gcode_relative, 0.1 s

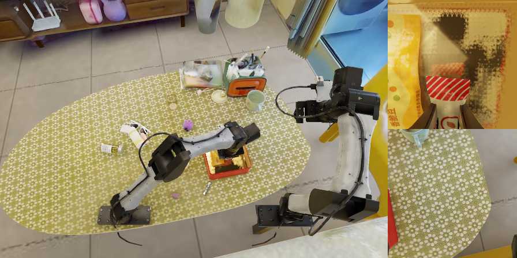R 276 -355 306, 45 -1 -89, 0 -100 1, 98. L 251 -104 32, 17 1 -99, 20 -98 2, 19. Camera -154 30 977, 49 1 -87, 0 -100 -1

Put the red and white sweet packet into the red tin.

T2 G91 G1 X-0.1 Y-0.7 Z0.0 A0.0 B0.0 C0.0 S15.5
